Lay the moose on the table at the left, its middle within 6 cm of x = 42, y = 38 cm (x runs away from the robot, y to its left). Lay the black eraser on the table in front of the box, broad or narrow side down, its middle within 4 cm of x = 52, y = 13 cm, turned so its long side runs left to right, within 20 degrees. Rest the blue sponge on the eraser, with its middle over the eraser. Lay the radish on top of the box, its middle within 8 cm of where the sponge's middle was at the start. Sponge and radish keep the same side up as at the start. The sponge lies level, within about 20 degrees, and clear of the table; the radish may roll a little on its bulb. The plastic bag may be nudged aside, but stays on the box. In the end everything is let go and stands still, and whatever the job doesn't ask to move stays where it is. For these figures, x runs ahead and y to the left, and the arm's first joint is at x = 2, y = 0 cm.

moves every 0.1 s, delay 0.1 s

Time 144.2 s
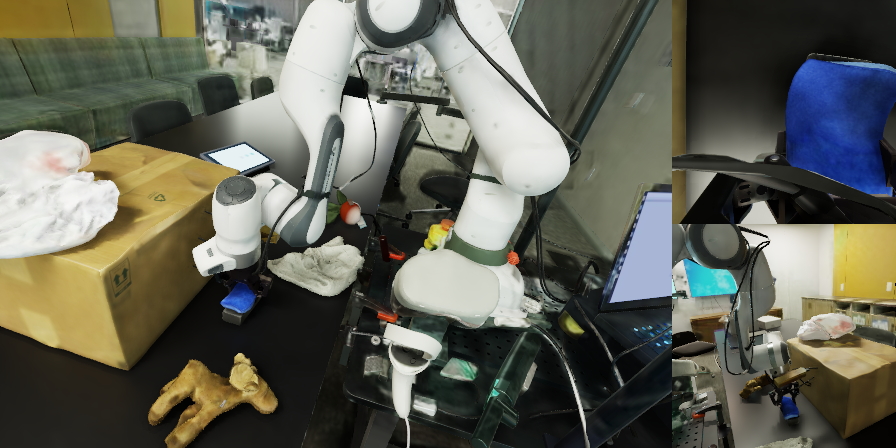C532 R466656398498597523598506482069e520497407

R500499500500500500521
R501488497500500500512
R501478495
R504459494
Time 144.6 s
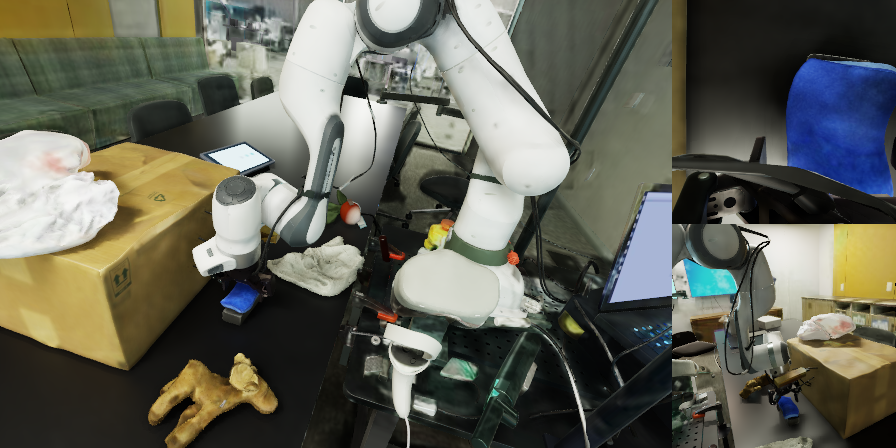C532 R465656398497597523598507482090e521495406

R508441495
R519436506500503499500
R529437519500504498500
R538451533500508498500
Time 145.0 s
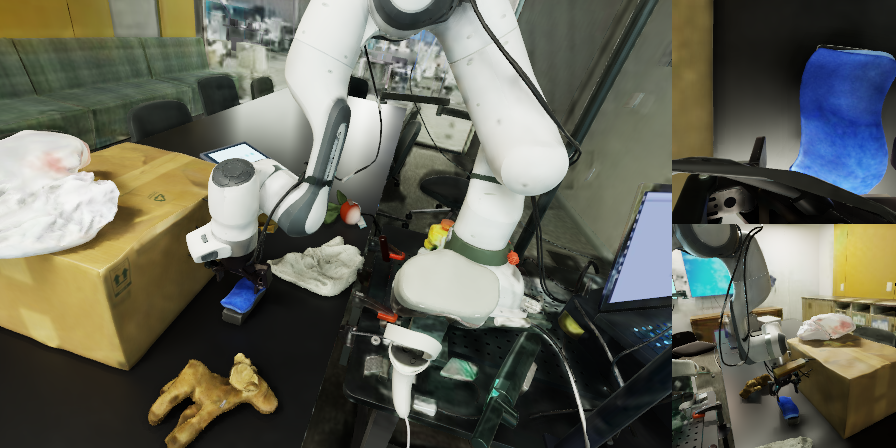C532 R464643397495597522597510479090e527488407

R543464540499512498500
R545477543498516498500
R542485541497519499500
R539489540496522501500
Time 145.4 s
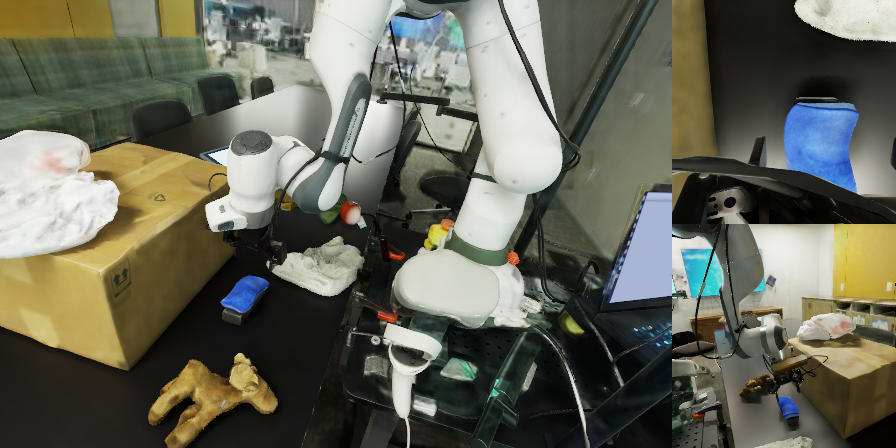C532 R472636410499597522594509466090e535480410

R537491539496523502500
R536491539496524502500
R536491538496524503500
R535490538496524503500
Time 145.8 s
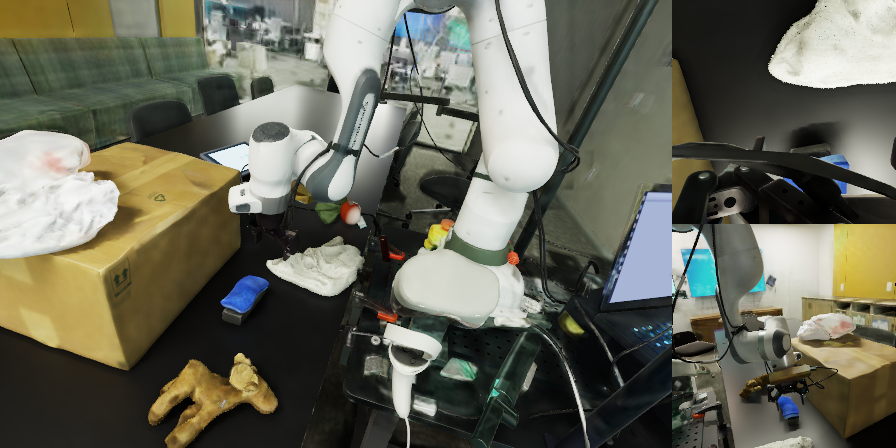C532 R480636423501598519583510446090e539478415

R535490538496524503500
R534490538496524503500
R534490538497524503500
R534490537497524503500
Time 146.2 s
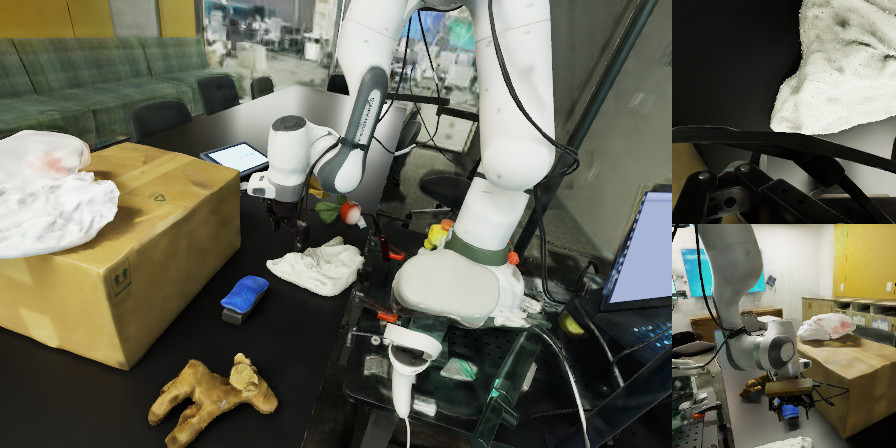C532 R488636436502599516568510428090e542476420

R533491536497525503500
R533491536496525503500
R533491536496524503500
R533491537496524503500
